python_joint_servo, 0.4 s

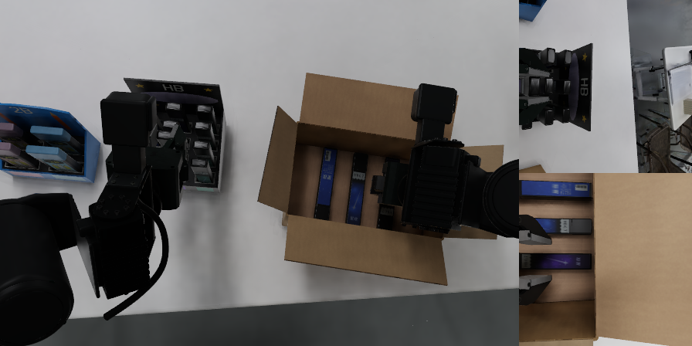R joints -74 -40 102 -84 -142 22 -55, 481 -178 59, 18 -3 -98, -17 -99 0, 35. L joints -56 50 -75 -110 98 20 59, 528 148 168, 71 -6 -70, -8 -100 0, 23. Camera 326 28 803, 24 -1 -97, 0 -100 0
right.servo_j([-1.300, -0.696, 1.780, -1.461, -2.470, 0.386, -0.953])
right.gripper.move(0.035)
left.servo_j([-0.975, 0.870, -1.315, -1.916, 1.714, 0.342, 1.025])
left.gripper.move(0.023)

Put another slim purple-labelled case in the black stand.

right.servo_j([-1.283, -0.679, 1.789, -1.429, -2.452, 0.381, -0.929])
right.gripper.move(0.034)
left.servo_j([-0.961, 0.862, -1.325, -1.896, 1.692, 0.328, 1.008])
left.gripper.move(0.010)
